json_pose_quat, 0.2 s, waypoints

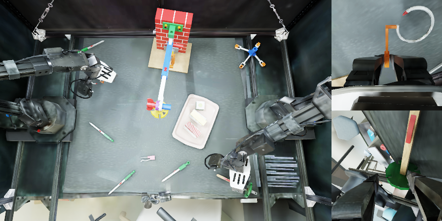R -272 -309 68, -61 -19 -77, 76 -43 -49, 35. L 195 222 82, 24 -10 -97, 50 87 4, 7. Camera -165 -10 877, 23 -1 -97, -1 -100 1
{"right": {"position": [-0.272, -0.309, 0.068], "rotation": [0.097, -0.781, -0.525, 0.326], "gripper": 0.035}, "left": {"position": [0.195, 0.222, 0.082], "rotation": [0.127, 0.258, 0.958, -0.016], "gripper": 0.007}}

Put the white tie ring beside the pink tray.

{"right": {"rotation": [0.097, -0.780, -0.525, 0.326], "gripper": 0.036}, "left": {"position": [0.173, 0.196, 0.091], "rotation": [0.127, 0.298, 0.946, -0.024], "gripper": 0.000}}
